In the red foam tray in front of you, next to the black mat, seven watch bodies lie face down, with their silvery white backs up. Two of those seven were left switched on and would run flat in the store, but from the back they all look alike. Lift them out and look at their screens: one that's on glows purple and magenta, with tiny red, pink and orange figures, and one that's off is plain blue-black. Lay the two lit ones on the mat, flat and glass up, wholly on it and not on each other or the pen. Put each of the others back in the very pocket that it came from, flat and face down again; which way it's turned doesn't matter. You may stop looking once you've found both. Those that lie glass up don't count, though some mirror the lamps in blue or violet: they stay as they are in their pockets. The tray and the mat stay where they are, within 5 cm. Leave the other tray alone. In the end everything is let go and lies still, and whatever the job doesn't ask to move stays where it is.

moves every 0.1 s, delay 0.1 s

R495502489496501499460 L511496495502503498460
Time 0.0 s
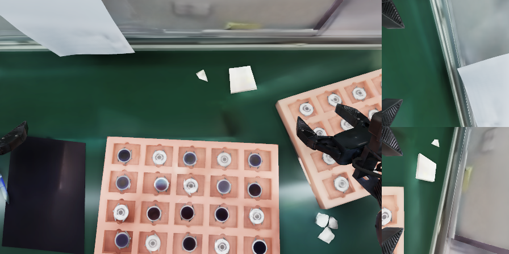C576 R581657303474558578595500531103e582582175 L393659299531559575593499462103e431591194

R490505479492503499460 L521492490504507496460
R484506470490504499460 L528491486504509495464e493495479
R483506467489504499465e506486480 L530490484504509494480e490493476
R482506465489504499481e510485482 L532491481504510495495
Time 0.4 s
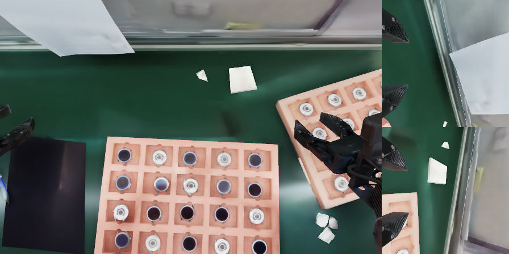C576 R577659293480568571597503524058e581579170 L404654296544550575588495452063e431590190

R488504477493501499490 L520496487502506497500
R486504477493501500500 L520495489503506496500e490494486
R486505472490503499500 L528489487505509495500e486492483
R481506466489504499500e500492489 L531493480503511495500
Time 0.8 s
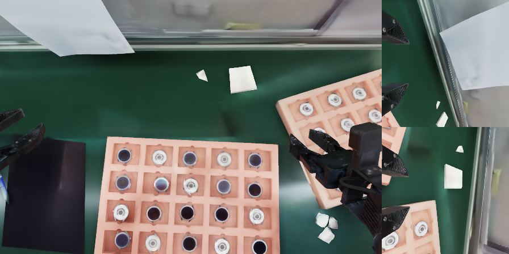C576 R573661283484576563598503521048e583576166 L412650292553543573583493444063e429589185

R487503479493502499500e506493494 L521496487502507496500
R488504477493501499500 L520494490503506496500
R486504472491503499500 L528490487505509495500e489493489
R481506466488504500500 L533490484505510494500e487492488
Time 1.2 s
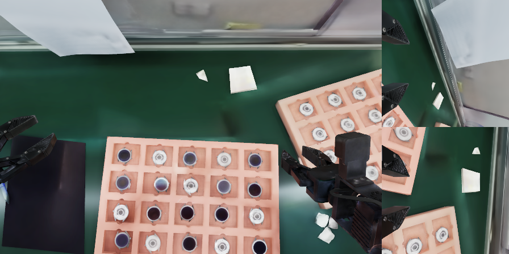C576 R567663271489585552599504516048e582574162 L424645286565533568574492433063e427587181

R487503479493503500500e500498497 L521498485501507497500
R487502480494503499500e501498498 L521495487502507496500
R487505471490503498500 L527489486505509495500
R480506466488504500500 L532489485505509494500e493496495
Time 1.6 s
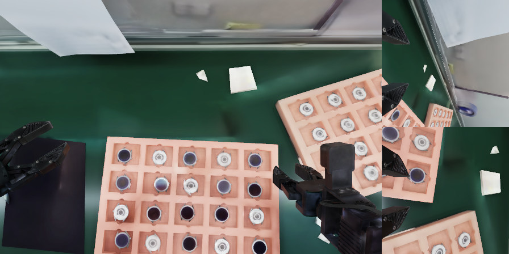C576 R562666260493591541599503510048e579574161 L434642280575526561565491424063e424585178

R487503480493503500500 L521494490503506496500e489495495
R487503481494503500500e495501499 L521496487502507497500
R486505473491503499500e492502499 L526491486504509495500
R483507467489503499500 L533489484505510493500
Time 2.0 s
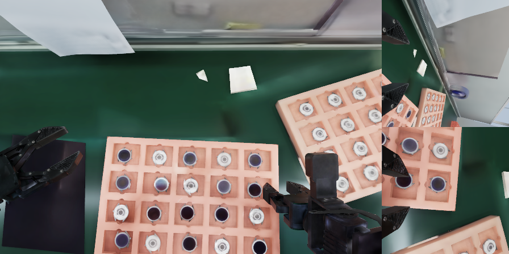C576 R557668249496596529600503505048e574575160 L445639275583517553555491417063e423585177

R487504480493503500500 L521493491503506496500
R486506481493503500500 L521492491503506496500e494498500
R486509475491504499500e491503502 L527488487505508495500e493498501
R482512469489504499500e490503502 L533490483505510494500
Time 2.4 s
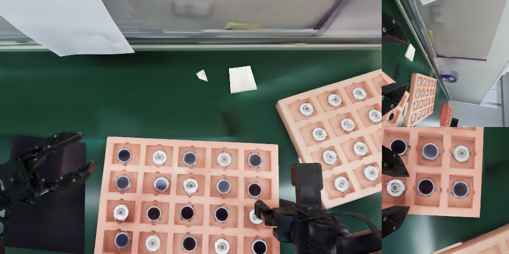C576 R551670239498598517600502499048e568576159 L455634271589508545546493411063e424585178

R492509480493502499500 L521494489503507496500
R491511487495502500500 L521493491503506496500
R493515488496502500500 L525490489505508495500e495500505
R492516488496501500500e507503504 L527490489504508494500e494500506
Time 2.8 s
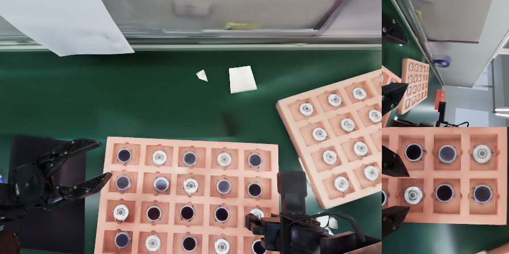C576 R548675232500600508600500496048e566577160 L465630265593499536536496407063e424586179

R495513490496501500500e511503505 L520493490503507497500
R499509494 L511496494502504498500
R499503499 L510496496502503498500
L511495496502503498500e493499504
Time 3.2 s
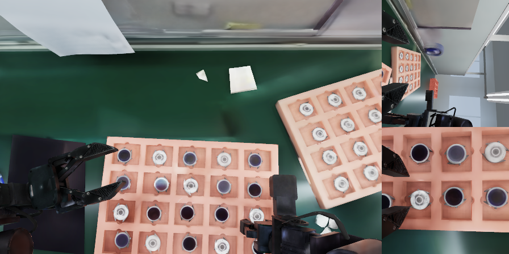C576 R547679229500600505600500495048e568578162 L471629262596495529529498404063e422586180

Re516499503 L511495496502503498500e491498504
Re521499504 L507498495501504499500
R503502499 L506498497501503499500
L506498497501502499500
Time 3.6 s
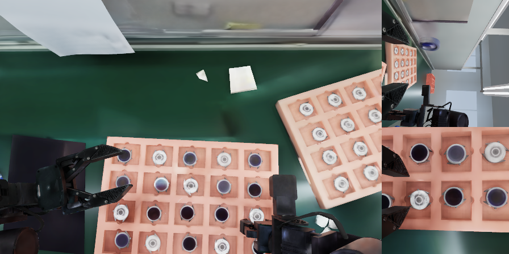C576 R547679229500600505600500495048e572577162 L474627261597492524524499403063e421586181

L506497497501502498500
Re522498506 L506497497
Re525498507 L505498499501501499500e494499503
R504501499 L503498499e493498503
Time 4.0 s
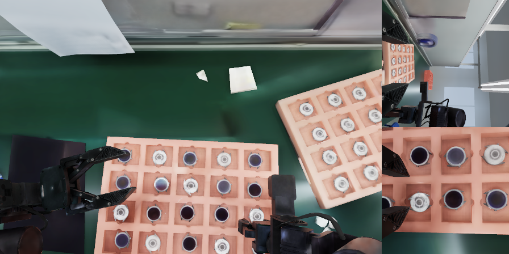C576 R547679229500600505600500495048e575577163 L477626260597489523523500403063e421586182

hold
hold
hold
hold
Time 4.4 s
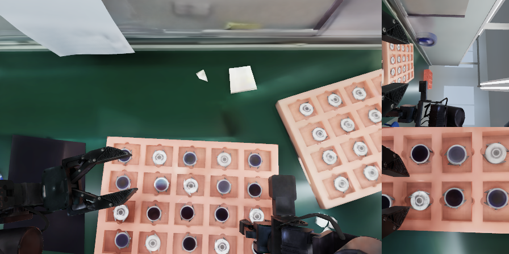C576 R546679229500600505600500495048e577577164 L477626259597490522522500402063e420586182

hold
hold
hold
hold
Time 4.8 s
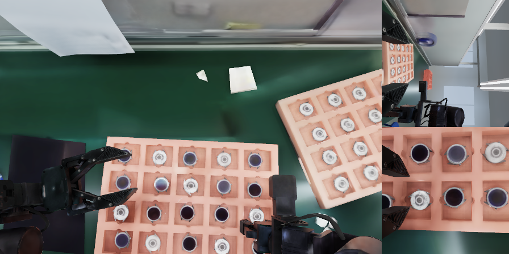C576 R547679229500600505600500495048e578577164 L477626259597490522522500402063e420585182

hold
R503505503
R507510505
R511516508
R512519509
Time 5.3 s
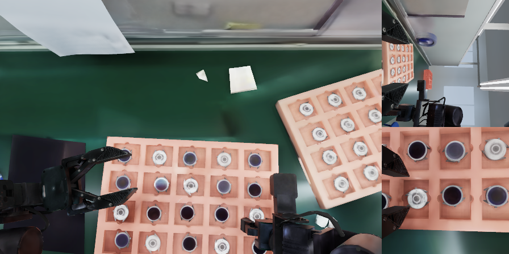C576 R549683231499600505600501495048e579578166 L477626259597490522522500402063e420585182

R509519507e513504514
R506518505500501499500e512503513
R504516501
R501513500
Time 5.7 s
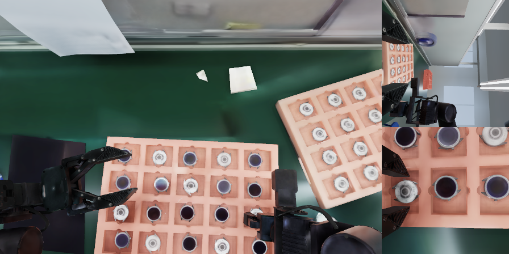C576 R551689233500600505600500494048e583579171 L477626259597490522522500402063e420585182

R500509500
R500506500
R500504500
R500503500
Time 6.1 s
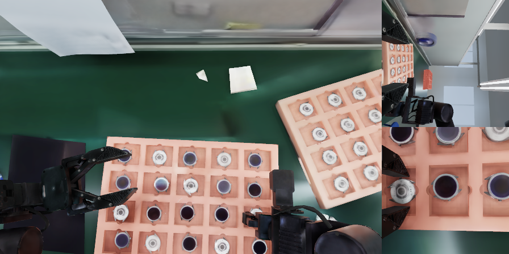C576 R551693233500600505600500494048e583580172 L477626259597490522522500402063e420585182

R500502501500499500484e506499503
R500501501501499500484e506499503
R501500500501500500489
R501500500500500500492
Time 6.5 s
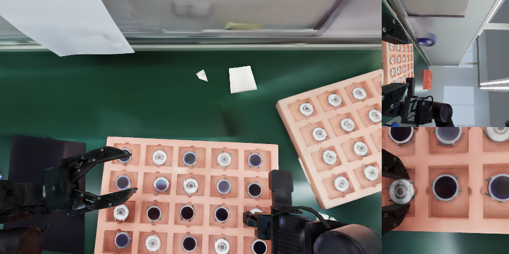C576 R551693233500600505600500494041e584580173 L477626259597490522522500402063e420585182

R501500500500500500492
R501500500500500500492
R501488500
R501475500
R499460500499499505490
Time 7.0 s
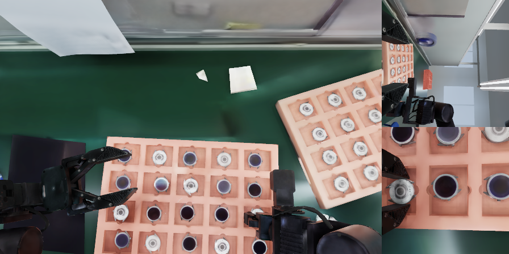C576 R552690233500600505600500494041e585579172 L477626259597490522522500402063e420585182

R499451499499497510490
R498451506499496513490
R491456509498496516490
R483462518499496517490
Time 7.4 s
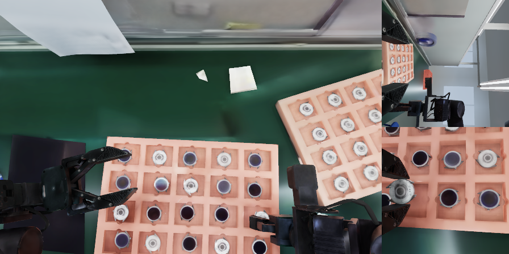C576 R548672232483598501598517498041e591575170 L477626259597490522522500402063e420585182

R479465523499496517490e526499527
R473467525499496518490e529499535
R474471524499495516490
R468471525499495517490
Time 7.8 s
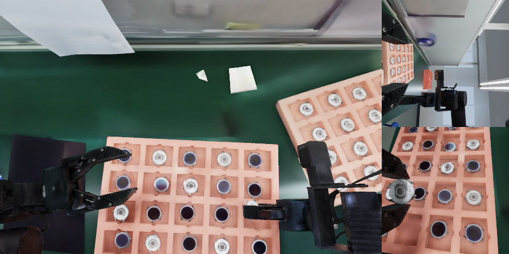C576 R537657240457590497590543502041e599575180 L477626259597490522522500402063e420585182

R467471526499495518490e516502541
R467470526498495518490e518498544
R470471524498494516490
R467471525499495517490
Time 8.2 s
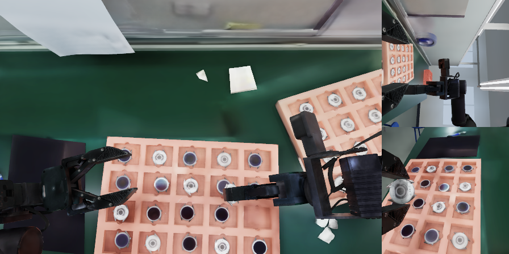C576 R522643251433574490573568507041e604576197 L477626259597490522522500402063e420585182

R465470526499495518490e499502541
R464468525498495519490e500500543
R468470525498495517490
R472474522499496515490
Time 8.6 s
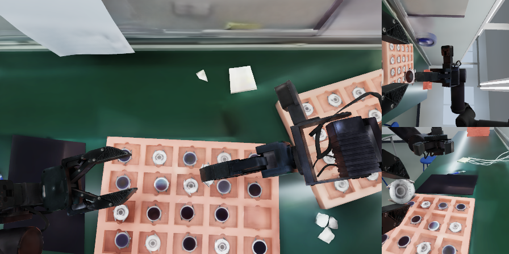C576 R509632259418555484555583508041e603578211 L477626259597490522522500402063e420585182

R474476519499496513490
R485487511499498507490e500496521
R494496505e507493510
R501501498
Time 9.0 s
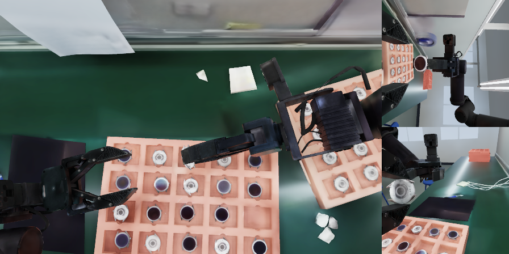C576 R501625265412543480542590508041e599579220 L477626259597490522522500402063e420585182

R499498498
hold
hold
hold
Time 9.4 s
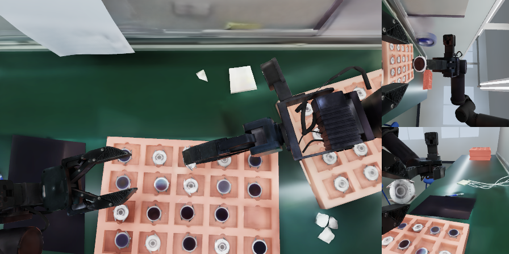C576 R501624265412543480542590509041e600578221 L477626259597490522522500402063e420585182

hold
hold
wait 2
R505505497501501497490
R510511494501501494490
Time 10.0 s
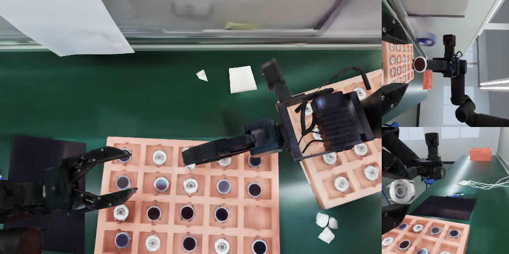C576 R501624265412543480542590509041e601578220 L477626259597490522522500402063e420585182

R517518488501502489490e520488488
R522523485502504486490e524484483
R517518485501502489490
R516517484500502490490
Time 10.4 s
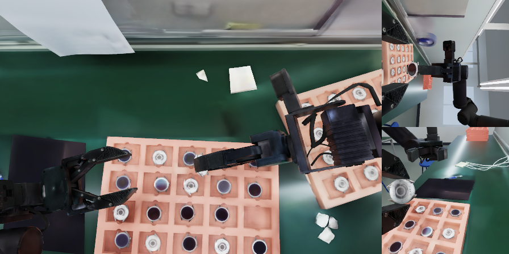C576 R509632260420558485557582509041e608574215 L477626259597490522522500402063e420585182

R520521485501503487490
R520520484501502488490
R519519484501502489490
R522522485502504486490
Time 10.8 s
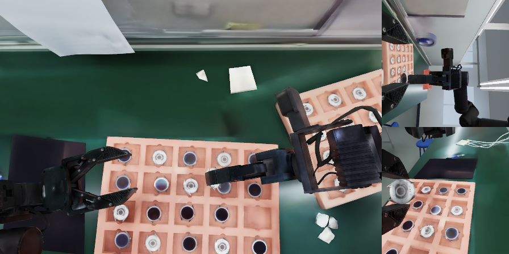C576 R516640256430571490571570508041e612571208 L477626259597490522522500402063e420585182

R519520485501503488490
R519519483501502488490
R523523484502503486490
R518519484501503488490
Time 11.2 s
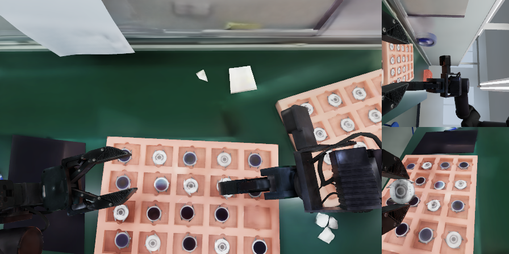C576 R525649250446584495583555506041e614568202 L477626259597490522522500402063e420585182

R519519484500503488490
R522522484501504486490
R519519484501503488490
R516519482501502489490
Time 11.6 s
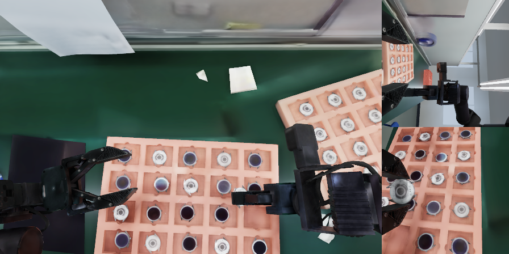C576 R533656246460592499592540503041e615567196 L477626259597490522522500402063e420585182

R520522483502503487490
R516519483500503489490
R516520483500503489490
R520524485502503487490
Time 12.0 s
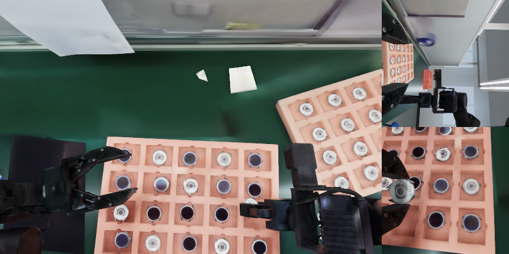C576 R542665240479598503598521500041e613567190 L477626259597490522522500402063e420585182

R518524482500503488490
R515526483500503490490
R515530486501503490490
R514530484500503490490
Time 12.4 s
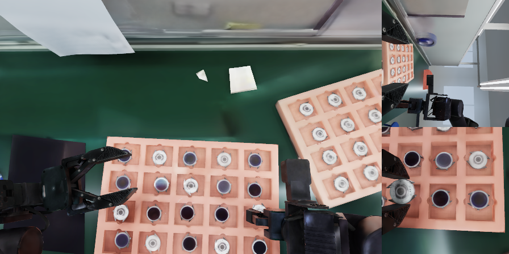C576 R549676235496600506600505496041e609570186 L477626259597490522522500402063e420585182

R507530490499502495490
R502531495
R502526501
R501521501
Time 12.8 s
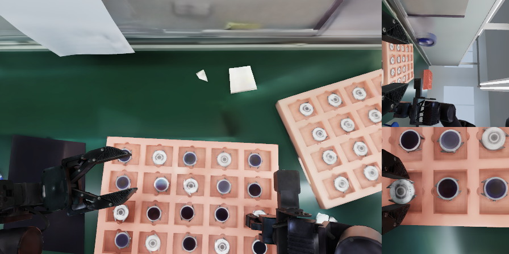C576 R551686232500600505600501494041e605573185 L477626259597490522522500402063e420585182

R501516501
R501513501
R501507501500500499514
R500503501500500499508
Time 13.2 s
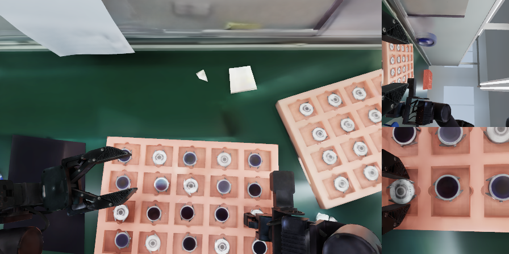C576 R551692232500600505600500494042e602575186 L477626259597490522522500402063e420585182

R500501501501500500505
hold
R502501499
R502501499
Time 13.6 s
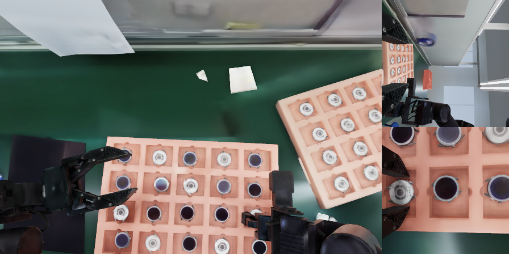C576 R551693233500600506600501494048e602575186 L477626259597490522522500402063e420585182

R501488499
R501475499
R489476492
R478484483
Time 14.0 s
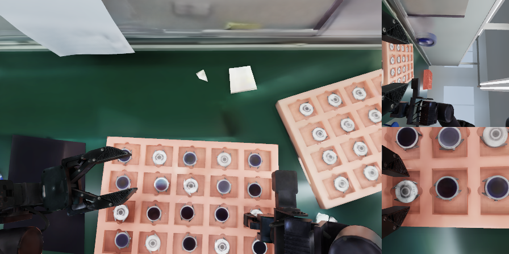C576 R551687232501600506600500494048e603574184 L477626259597490522522500402063e420585182

R472488478e487503482
R470494478e483505482
R470500478
R471502479
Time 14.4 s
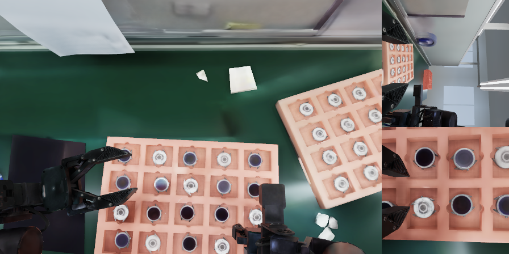C576 R539683224501600506600500494048e599575178 L477626259597490522522500402063e420585182

R476503482
R481503485
R485502488
R488502490
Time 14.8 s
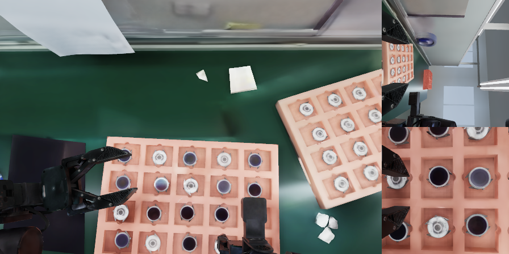C576 R532684218500600506600500494048e594576175 L477626259597490522522500402063e420585182

R490501492
R492501493
R493501494
R494501495
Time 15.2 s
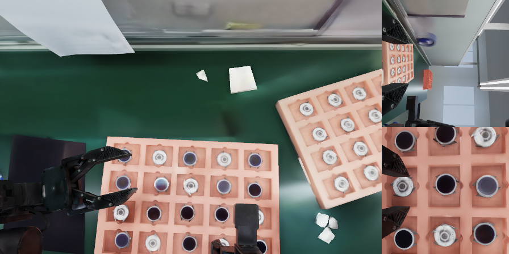C576 R528684215500600506600500494048e591577173 L477626259597490522522500402063e420585182

R494501495
R494501495
R495501496
R498501498
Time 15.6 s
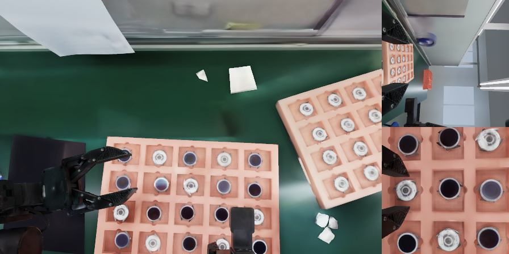C576 R526684214500600506600500494048e590577173 L477626259597490522522500402063e420585182

hold
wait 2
R500506498
R500512497
R499515496
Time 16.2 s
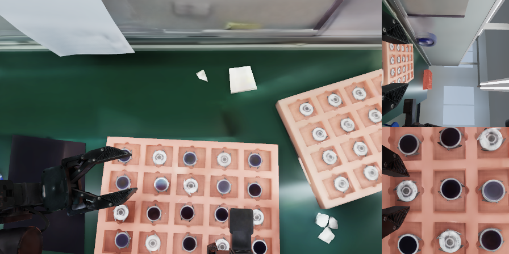C576 R526687213500600506600500494048e589578173 L477626259597490522522500402063e420585182

R499516499
R499514500
R499511501
R499508502
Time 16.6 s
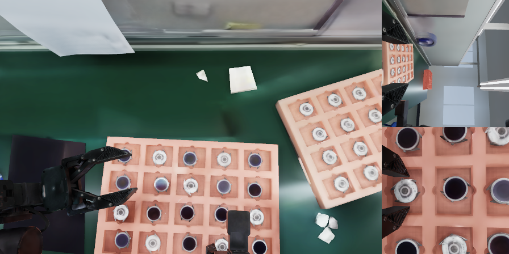C576 R526692212500600505600500494048e587579173 L477626259597490522522500402063e420585182

R499505502
R500503502
R499503501
R499502502500500500485
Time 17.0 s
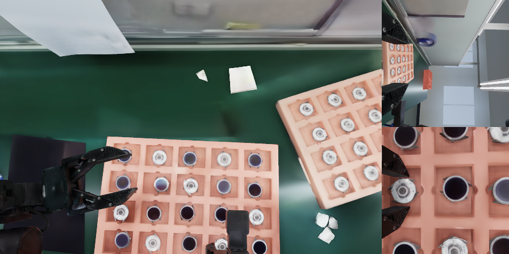C576 R526694212500600505600500494048e587579174 L477626259597490522522500402063e420585182

R499500502500500500485
R499500502500500500488
R499500501500500500492
R499500501500500500492
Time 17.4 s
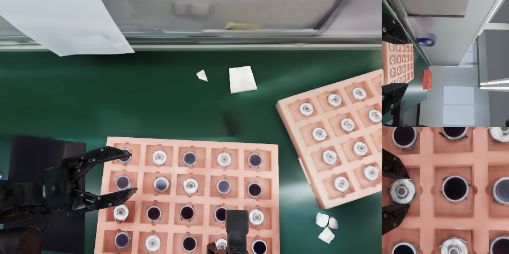C576 R526694212500600505600500494041e587579174 L477626259597490522522500402063e420585182

R499500501500500500492
R499487501
R500475501
R500460499499499506490
R500451498498497511490
R500451507499496514490
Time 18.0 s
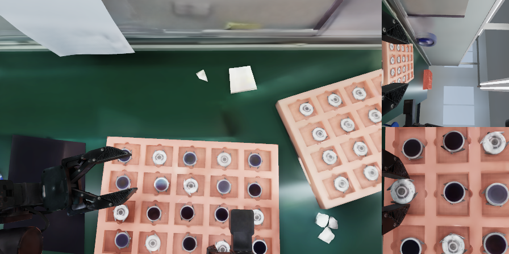C576 R525680212492600504600508496041e594575173 L477626259597490522522500402063e420585182

R496455513499496516490e533480506
R493461524499495517490e526487514
R491464530499495517490
R491467539500496517490
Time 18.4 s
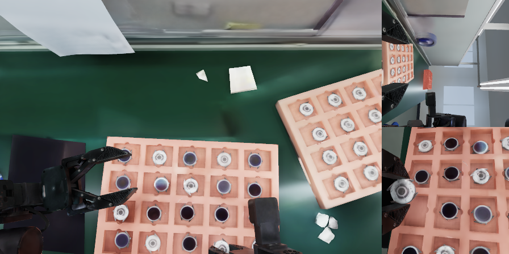C576 R521665217469595499595531500041e605569177 L477626259597490522522500402063e420585182

R489468541499495517490
R488470543499495516490
R488471545500496516490
R488471544500496517490
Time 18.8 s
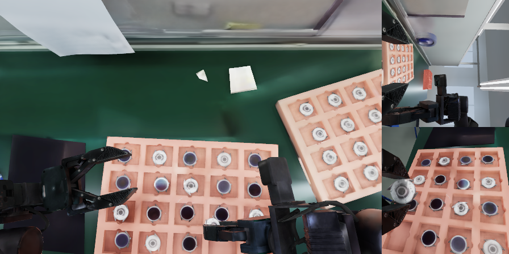C576 R514651232445583493583555505041e610570190 L477626259597490522522500402063e420585182

R489471543500496517490
R488471544499496516490
R487470543499496517490
R485469543499496518490
